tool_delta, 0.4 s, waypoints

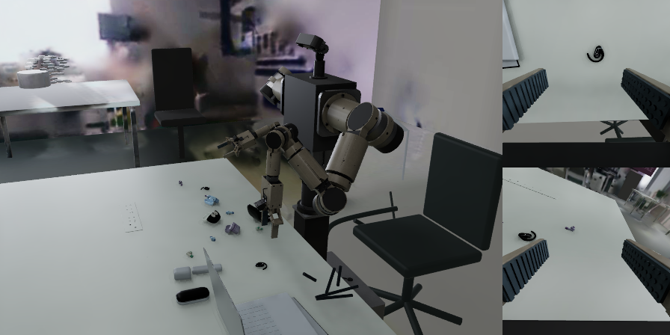R -155 724 2211, -89 35 -30, -41 -31 86, 76. L 58 706 1332, -4 100 2, -34 -3 94, 76. Camera 854, 0 34 94, 100 0 0

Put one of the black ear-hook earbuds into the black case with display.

R502498503509504497461 L499503510500503504460
